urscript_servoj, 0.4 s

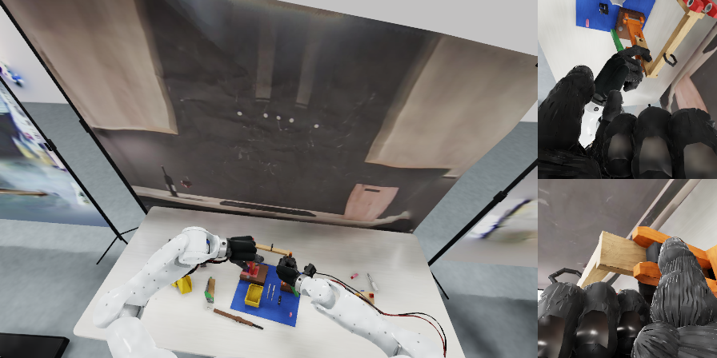R joints -44 -28 20 -121 -126 -17 0, 479 -109 252, 81 -18 -56, -23 -97 -2, 18, tips -2 -125 182, -7 -162 181, -4 -125 121, 9 -127 110, 20 -126 101. L joints 27 -42 -49 -118 5 -23 -56, 362 34 421, -31 -28 -91, 62 -79 3, 25, tips 3 123 185, -2 166 184, 1 125 124, 13 124 111, 23 124 101. Camera -57 -39 1274, 71 3 -71, 5 -100 1
servoj([-0.7660, -0.4862, 0.3505, -2.1071, -2.2057, -0.2961, -0.0073]) # right
rq_move(208) # right
set_thumb([-0.002, -0.125, 0.182]) # right
set_index([-0.007, -0.162, 0.181]) # right
set_middle([-0.004, -0.125, 0.121]) # right
set_ring([0.009, -0.127, 0.110]) # right
set_little([0.020, -0.126, 0.101]) # right
servoj([0.4756, -0.7341, -0.8504, -2.0655, 0.0787, -0.3980, -0.9858]) # left
rq_move(187) # left
set_thumb([0.003, 0.123, 0.185]) # left
set_index([-0.002, 0.166, 0.184]) # left
set_middle([0.001, 0.125, 0.124]) # left
set_ring([0.013, 0.124, 0.111]) # left
set_little([0.023, 0.124, 0.101]) # left

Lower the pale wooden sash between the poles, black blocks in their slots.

servoj([-0.7841, -0.4998, 0.3338, -2.0833, -2.2286, -0.2711, -0.0064]) # right
rq_move(255) # right
set_little([0.020, -0.126, 0.100]) # right
rq_move(178) # left
set_index([-0.002, 0.165, 0.183]) # left
